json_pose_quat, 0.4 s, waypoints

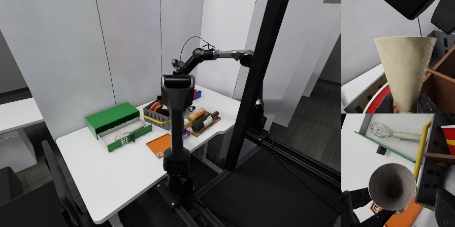R 378 0 270, 18 74 -65, 41 -66 -63, 65. L 362 50 211, 85 -40 -34, -49 -84 -24, 18. Camera -306 599 662, 64 -55 -54, -65 -76 0
{"right": {"position": [0.378, 0.000, 0.270], "rotation": [0.382, -0.894, -0.158, -0.170], "gripper": 0.065}, "left": {"position": [0.362, 0.050, 0.211], "rotation": [0.051, 0.770, -0.279, 0.572], "gripper": 0.018}}

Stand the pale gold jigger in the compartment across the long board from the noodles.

{"right": {"position": [0.386, 0.026, 0.249], "rotation": [0.383, -0.893, -0.155, -0.178], "gripper": 0.064}, "left": {"gripper": 0.000}}
